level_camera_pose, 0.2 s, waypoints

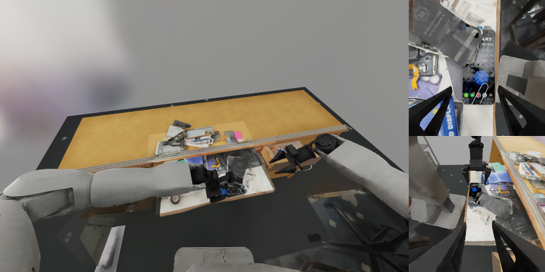R 312 579 294, -79 58 -18, -22 1 98, 49. L 68 695 238, 42 90 9, 20 0 -98, 89. Base. Camera 727, 0 77 63, 100 0 0
R578645324421558482478501598049 L517674310542590509520500402089 B500500500

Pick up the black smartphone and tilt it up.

R578645324421558482478501598050 L517676310542590507519499402090
